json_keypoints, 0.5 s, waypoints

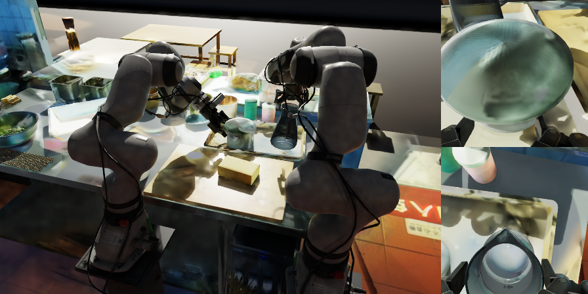R 754 -108 183, 26 7 -96, 24 -97 0, 87. L 689 161 51, -8 -74 -67, -99 11 0, 75. Camera -651 -212 865, 80 25 -54, 29 -96 0
{"right": {"points": [722.9, -116.2, 298.6, 741.4, -56.4, 183.0, 767.3, -160.3, 183.1]}, "left": {"points": [698.4, 249.9, 131.2, 641.7, 166.3, 50.9, 735.8, 156.0, 50.9]}}

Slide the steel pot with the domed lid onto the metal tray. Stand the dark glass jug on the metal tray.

{"right": {"points": [722.1, -116.9, 301.9, 746.1, -80.4, 186.3, 760.5, -138.0, 186.3]}, "left": {"points": [692.0, 192.4, 128.9, 637.3, 109.5, 46.8, 731.0, 100.9, 46.9]}}
